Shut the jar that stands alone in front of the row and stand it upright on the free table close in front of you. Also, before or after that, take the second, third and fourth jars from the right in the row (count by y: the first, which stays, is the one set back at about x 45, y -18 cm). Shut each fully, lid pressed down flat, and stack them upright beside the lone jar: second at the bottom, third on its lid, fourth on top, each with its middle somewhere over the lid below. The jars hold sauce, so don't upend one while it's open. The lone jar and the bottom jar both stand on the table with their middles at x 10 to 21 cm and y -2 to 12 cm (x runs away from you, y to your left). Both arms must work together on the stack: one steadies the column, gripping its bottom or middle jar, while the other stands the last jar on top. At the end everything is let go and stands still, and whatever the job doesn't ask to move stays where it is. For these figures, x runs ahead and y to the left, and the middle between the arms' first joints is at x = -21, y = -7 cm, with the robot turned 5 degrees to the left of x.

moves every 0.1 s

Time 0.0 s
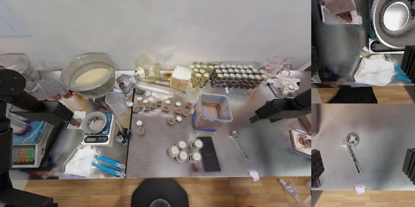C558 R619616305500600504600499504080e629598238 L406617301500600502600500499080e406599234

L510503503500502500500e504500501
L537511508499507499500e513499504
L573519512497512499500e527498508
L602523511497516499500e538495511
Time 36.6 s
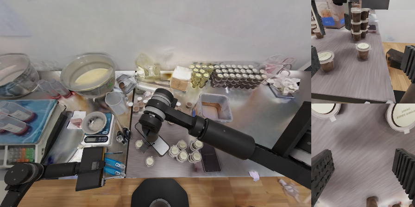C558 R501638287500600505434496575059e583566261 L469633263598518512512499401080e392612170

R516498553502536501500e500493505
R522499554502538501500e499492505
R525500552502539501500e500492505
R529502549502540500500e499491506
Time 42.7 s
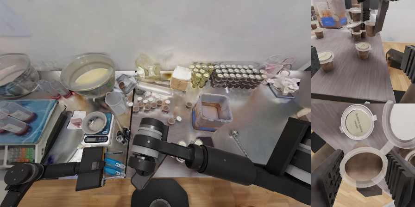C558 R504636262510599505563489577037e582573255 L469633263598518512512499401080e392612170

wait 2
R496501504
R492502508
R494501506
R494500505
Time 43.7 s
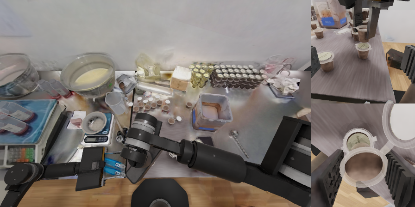C558 R499639267510599505563489577037e577571254 L469633263598518512512499401080e392612170

R496509501
R499509500
R501507500
R502504500499500499519
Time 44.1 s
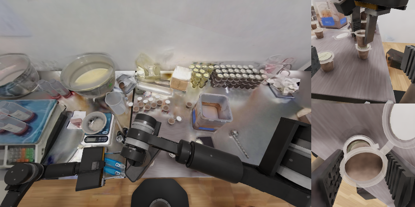C558 R498641267510599505563490577041e576571253 L469633263598518512512499401080e392612170

R501502500500500499519
R500501501500500500510
hold
hold
hold
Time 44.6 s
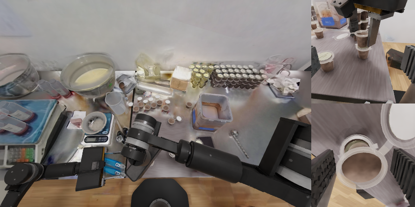C558 R499642267511599505563489577055e577571253 L469633263598518512512499401080e392612170

R501497500494498505524
R501495499488497511524
R505496503486498512509
R507498504486498512500
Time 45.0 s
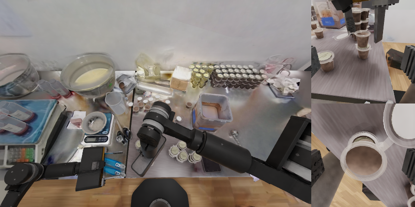C558 R499640267497599488558512580079e584574255 L469633263598518512512499401080e392612170

R506500506486498512500
R505502507485498511500
R502503508485499511500
R500504508486499512500
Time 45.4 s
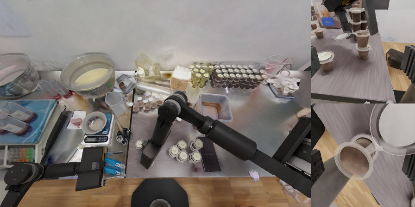C558 R499640269481592467550539577079e589576256 L469633263598518512512499401080e392612170

R497502508487498511500
R494500508488498509500
R489499507491500506500
R487499507494500504500
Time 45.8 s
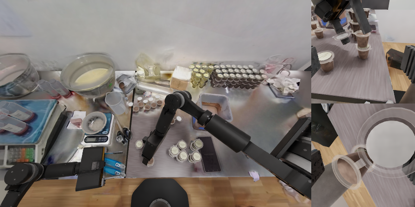C558 R496641271472583452543555571079e586574256 L469633263598518512512499401080e392612170

R487498506497500503500
R488496505
R492491503
R495486502
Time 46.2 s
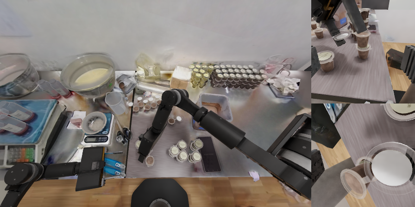C558 R493639273470582451542558570079e582571257 L469633263598518512512499401080e392612170

R497490501
R500491502
R503489503e505494507
R502487503e505493507
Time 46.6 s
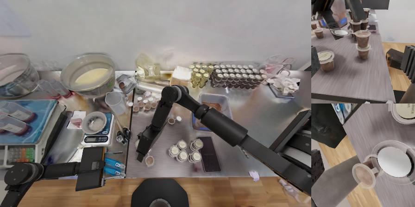C558 R492634274469581451542558570079e583570258 L469633263598518512512499401080e392612170

R502487502
R501488498
R501489496
R502489494
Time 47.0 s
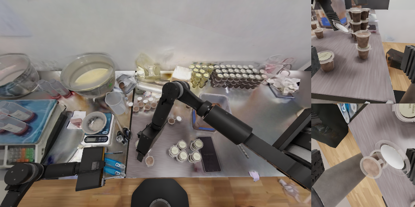C558 R492628273469582451542558570079e585569259 L469633263598518512512499401080e392612170

R502489494
R501490493
R501491492
R500493490
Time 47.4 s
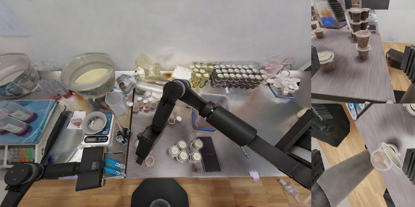C558 R493624270469582451542557570079e587571259 L469633263598518512512499401080e392612170

R500494488
R500497487
R501499487e507502500
R500504489e506502500
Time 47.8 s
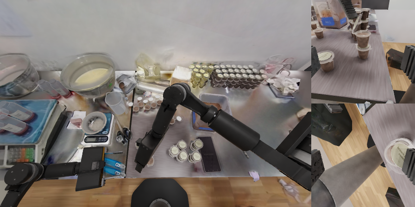C558 R493623264469581451542558570079e589573258 L469633263598518512512499401080e392612170

R501509491
R500509490
R500509489
R501511492
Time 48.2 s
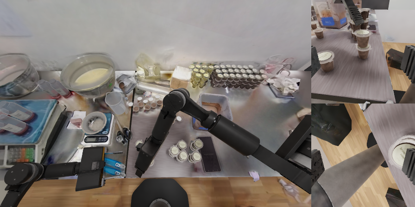C558 R493627260470582451542558570079e591575257 L469633263598518512512499401080e392612170

R502512495
R501509497
R500505498
R500504500
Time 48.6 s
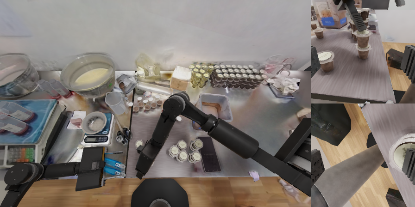C558 R493630259470582451542558570079e591577256 L469633263598518512512499401080e392612170

R500504500
R499504499
R498496500
R498489500e500492507
